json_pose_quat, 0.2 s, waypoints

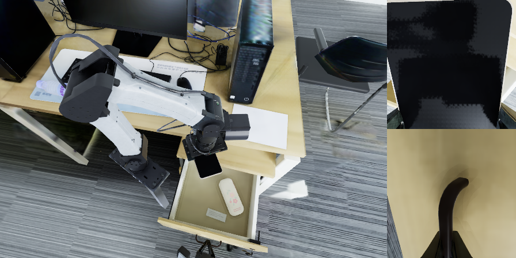R -47 -23 -219, 77 33 -54, 50 22 84, 9. L 151 148 53, 5 6 -100, 81 -59 0, 75. Camera -87 10 683, 40 30 -87, 60 -80 0
{"right": {"position": [-0.047, -0.023, -0.219], "rotation": [0.266, 0.482, 0.734, 0.398], "gripper": 0.009}, "left": {"position": [0.151, 0.148, 0.053], "rotation": [0.018, -0.890, -0.455, -0.036], "gripper": 0.075}}

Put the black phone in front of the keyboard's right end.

{"right": {"position": [-0.014, -0.006, -0.218], "rotation": [0.274, 0.475, 0.735, 0.399], "gripper": 0.000}, "left": {"position": [0.176, 0.180, 0.067], "rotation": [0.030, -0.854, -0.519, -0.035], "gripper": 0.035}}
